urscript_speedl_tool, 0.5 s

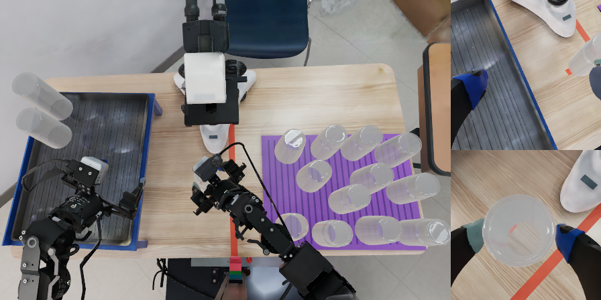R -84 745 153, -50 70 51, 71 0 70, 65. L -251 613 137, 34 62 71, 90 0 -43, 93. Camera 868, -4 96 29, 100 5 0

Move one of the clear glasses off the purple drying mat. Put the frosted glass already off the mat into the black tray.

speedl(in_tool([-0.001, 0.020, -0.080, 0.05, -0.04, -0.03]), a=5) # right
rq_move(40) # right
speedl(in_tool([-0.006, 0.041, 0.037, -0.01, -0.01, 0.01]), a=5) # left
rq_move(43) # left
